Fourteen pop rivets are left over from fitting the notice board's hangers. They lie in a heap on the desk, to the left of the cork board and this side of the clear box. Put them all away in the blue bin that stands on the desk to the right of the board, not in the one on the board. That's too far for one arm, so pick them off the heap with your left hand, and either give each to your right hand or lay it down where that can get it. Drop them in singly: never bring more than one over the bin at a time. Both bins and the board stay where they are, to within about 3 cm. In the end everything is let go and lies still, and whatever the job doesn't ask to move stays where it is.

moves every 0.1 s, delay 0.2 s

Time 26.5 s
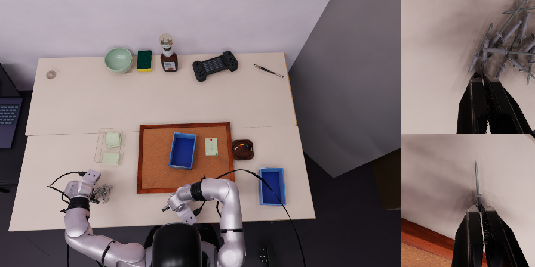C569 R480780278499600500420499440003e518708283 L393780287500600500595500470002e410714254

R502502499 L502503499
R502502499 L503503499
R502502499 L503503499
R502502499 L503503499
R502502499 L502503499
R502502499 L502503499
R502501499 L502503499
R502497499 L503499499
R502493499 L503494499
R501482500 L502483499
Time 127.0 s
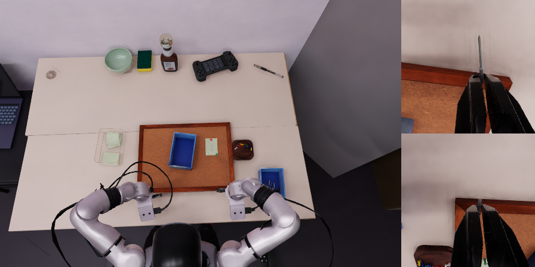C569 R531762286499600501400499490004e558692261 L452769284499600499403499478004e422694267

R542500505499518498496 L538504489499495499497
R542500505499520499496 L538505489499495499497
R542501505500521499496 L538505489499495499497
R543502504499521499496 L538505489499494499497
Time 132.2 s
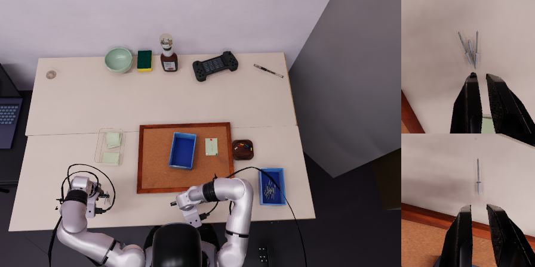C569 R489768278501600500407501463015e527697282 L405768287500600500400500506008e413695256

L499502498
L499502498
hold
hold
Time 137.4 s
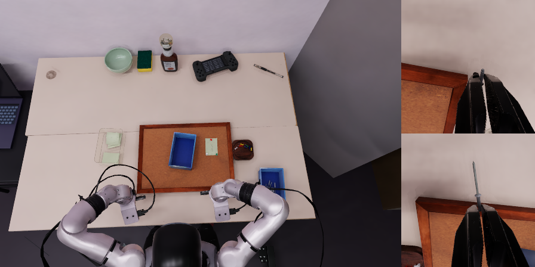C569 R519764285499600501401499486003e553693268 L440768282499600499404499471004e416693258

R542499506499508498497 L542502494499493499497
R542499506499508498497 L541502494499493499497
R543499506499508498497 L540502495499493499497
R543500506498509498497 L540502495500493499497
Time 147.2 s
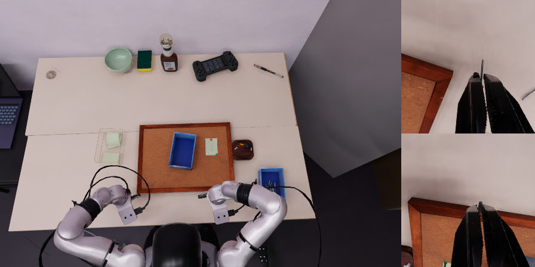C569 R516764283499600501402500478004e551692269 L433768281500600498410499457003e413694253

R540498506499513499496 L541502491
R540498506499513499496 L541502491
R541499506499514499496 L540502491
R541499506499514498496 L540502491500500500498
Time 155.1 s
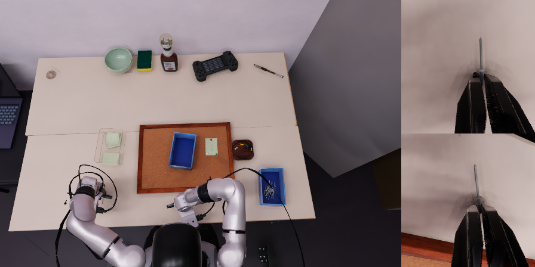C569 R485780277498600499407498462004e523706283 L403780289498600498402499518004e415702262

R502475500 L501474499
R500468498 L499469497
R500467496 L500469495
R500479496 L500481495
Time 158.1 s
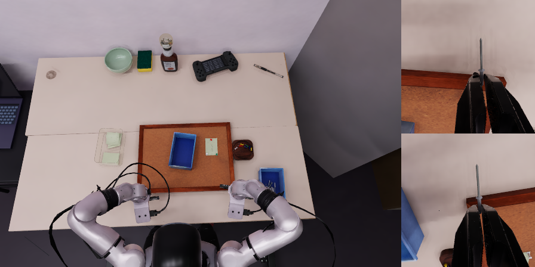C569 R536762287499600501401499516003e561693258 L451769283499600499402499482004e422693266

R542500505498511499497 L539503492499489499497
R543501504498511499497 L539503492499489499497
R543502503499511499497 L538503492499489499497
R543503503499511499497 L537504492500489499497
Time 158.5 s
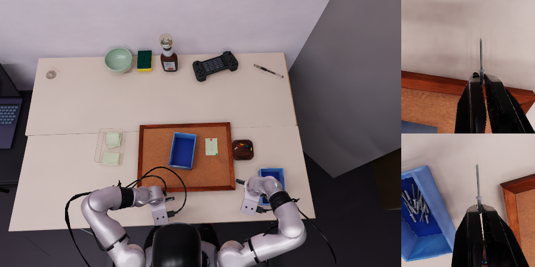C569 R548761289500600501404499527003e562694255 L463770281499600499404498474004e429695273

R544503504498512498497 L538505492500489499497
R544502504498512498497 L537505493499490499497
R542505504499514499497 L534509495500488499497
R542508503499516499497 L532513496500486499497
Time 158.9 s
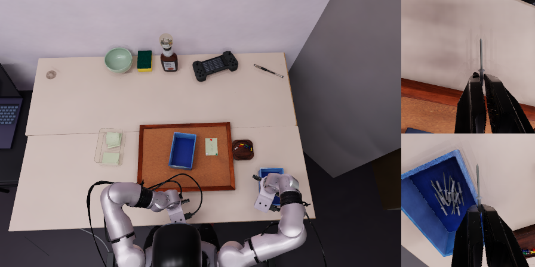C569 R562761292500600501408499540003e563695255 L477772278498600499407498465004e441699279

R533518502499517498497 L523514498500485499497
R525525501499518498497 L514513501500484499497
R514525499500517499497 L506509501500486499497
R509520501501516498497 L504505499500488499497
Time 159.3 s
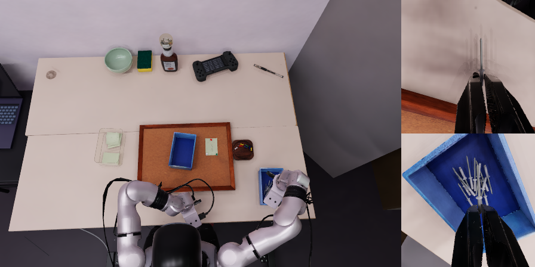C569 R573766293500600499417500556003e561699261 L486777277498600499413498451004e451706281

R506511500500510498514 L502501499500493499514
R505506498499505498513 L503500497499497499510
R504491496499496499508 L501493497499496499506
R506478495499491498500 L500487497498494499500
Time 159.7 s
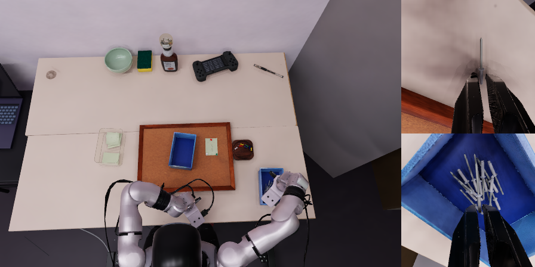C569 R574772294499600501426499567010e561702262 L487780278498600500419499441011e452709281

R497474491498484498500 L492483497498492499500
R486477490497481498500 L485481498499490499500
R474488488497479498500 L478484497499490499500
R466498488497478498500 L476488497499490499500
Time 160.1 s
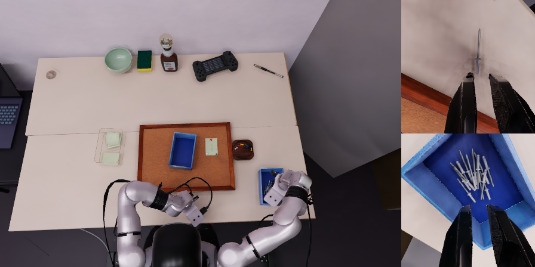C569 R572764295499600503418497558015e561699260 L484776278499600499424499435014e449707281

R462503489497480498500 L475491497499492499540
R461504491498483498500 L474493497499493499540
R461503491499485499500 L474494497499494499540
R460503491499486500500 L473496496499495499534
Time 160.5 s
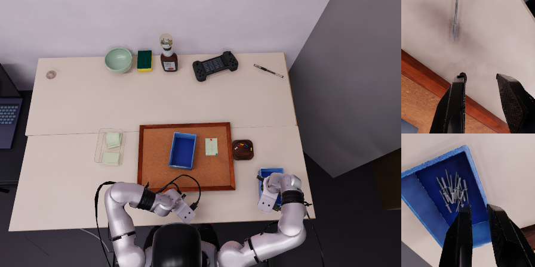C569 R561761291500600500406500535015e563695255 L474772279499600500434499425038e439704279

R459503492499486500500 L474496496499495499522
R459504492499487500500 L475496498499496499508
R459504493500486500500 L475496498499496500500
R459505493500486500500 L474496498499496500500
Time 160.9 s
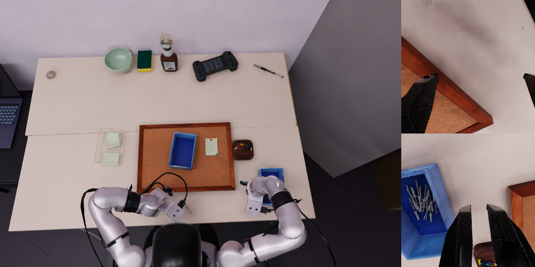C569 R547762288501600500402501518015e562694255 L464770279499600499442499419081e429701274

R460505493500486500500 L473496498499495500500
R460506492500487500500 L473496498499495499500
R460506492499487500500 L474497498499495499500
R460506492499487500500 L474497499499496500500
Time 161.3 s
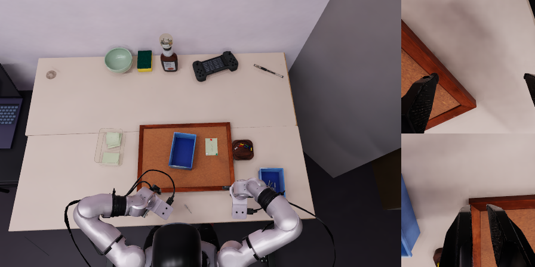C569 R532763286501600501400501499015e559693260 L453768279499600499449499414081e420698266

R461506492499487500500 L474497500499496500500
R461506492500488500500 L473497501499495500500
R461506492500488500500 L473498500499495500500
R461506493500486501500 L473498500500493500500
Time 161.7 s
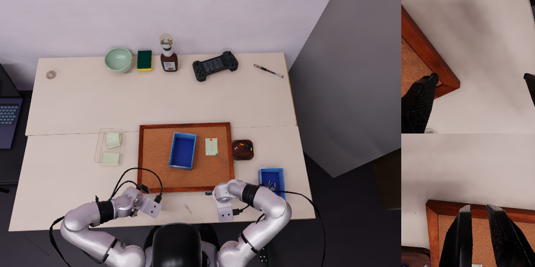C569 R517765284501600501402501481015e551693269 L443767279500600499456499410081e414696257

R462505493499483500500 L473497501500492500500
R476503496499489500500 L483498501499495500500
R479503497500490500500 L485498501499496499500
R480503498500490500500 L485498500500495499500
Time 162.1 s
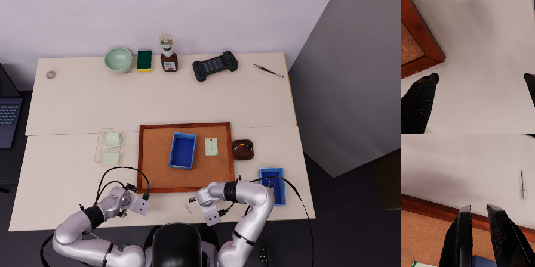C569 R504766280501600500408501462015e541694277 L433766280500600499465499406081e410695250

R477504496500488500500 L484498500500494500500
R485503499500493501500 L490499500499497500500
R488502499500495501500 L492499500499497500500
R489502499500495500500 L492499500
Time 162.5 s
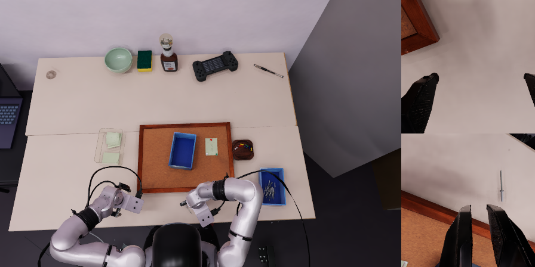C569 R496767279501600500413501450015e534695280 L428766280500600499471499404081e409695246

R489503499500495500500 L492499500500497500500
R490502500500496500500 L493500500
R491502500500497500500 L494500500
R491502499500496500500 L494500500499498500500
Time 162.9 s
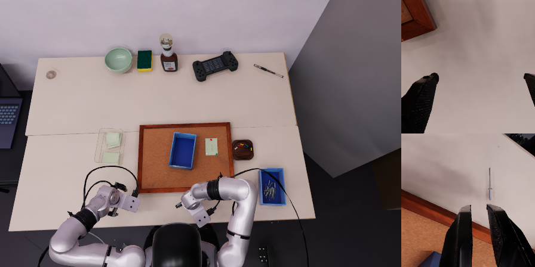C569 R492768278500600500417500445015e530696281 L425765280500600499474499403081e409695245

R492502499500497500500 L494500499
R493501499500497500500 L495500499
R495501500 L497500499
R498501500
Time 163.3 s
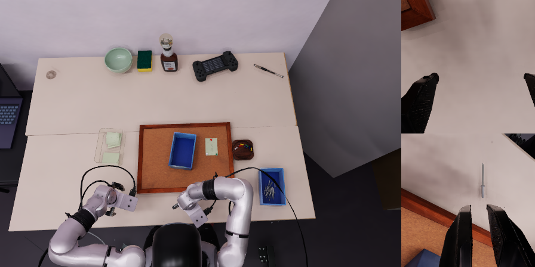C569 R489768278501600500419501441015e527697282 L423765280500600499476499403081e409695244

hold
hold
hold
hold
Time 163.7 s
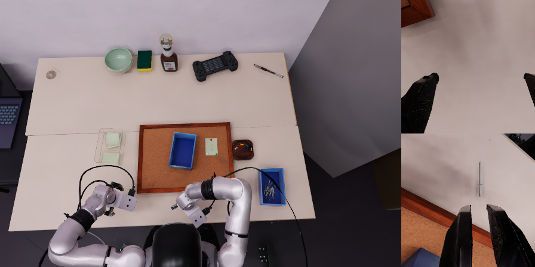C569 R489768278501600500420501440015e526697282 L422765280500600499476499403081e409695244

hold
hold
R496511501500499500500
R493521501500497500500
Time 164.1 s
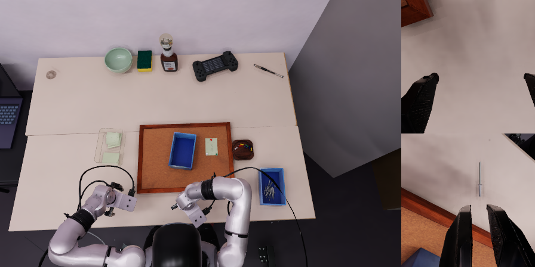C569 R489768278500600500420501440015e525697282 L422765280500600498476498403081e409695244

R494527502501497500500
R497527505
R499522504
R500516504
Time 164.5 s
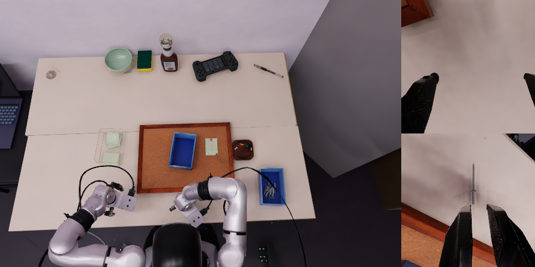C569 R486775277500600499422499438015e523702283 L422765280500600498476498403081e409695244

R502510503
R502507502
R502504501
R502504501
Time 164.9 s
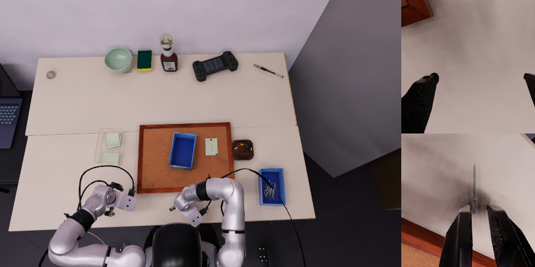C569 R486780278500600500422500437015e521706283 L422765280500600498476498403081e409695244

R502504501500500499484
R502503501500500499484
R505499503
R506496504502501498500
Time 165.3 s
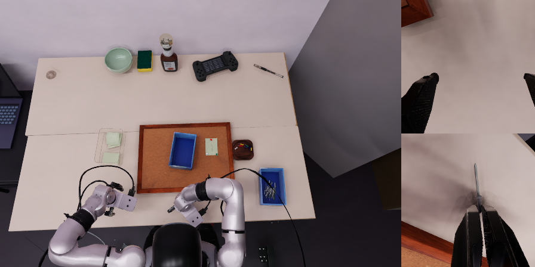C569 R485780277498600498423497437004e521706283 L422765280500600498476498403081e409695244

R505485502
R502475500
R500468497
R500468496
